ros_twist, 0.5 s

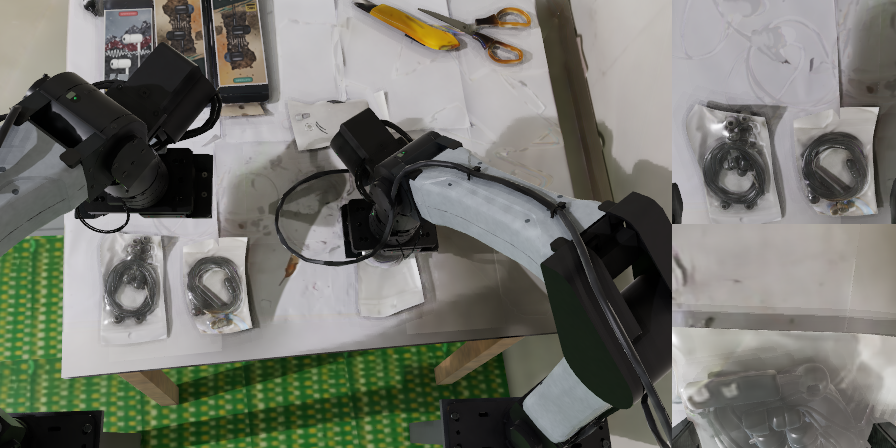R 243 -142 19, 0 0 -100, 6 -100 0, 68. L 259 130 151, 16 0 -99, -1 -100 0, 89. Camera 2 -5 849, 31 -9 -95, -3 -100 8

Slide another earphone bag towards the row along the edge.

right_twist: {linear: {x: 0.000, y: 0.001, z: 0.000}, angular: {x: 0.00, y: 0.00, z: 0.00}}
right_gripper: {position: 0.089}
left_twist: {linear: {x: 0.000, y: 0.000, z: 0.000}, angular: {x: 0.00, y: 0.00, z: 0.00}}
left_gripper: {position: 0.090}
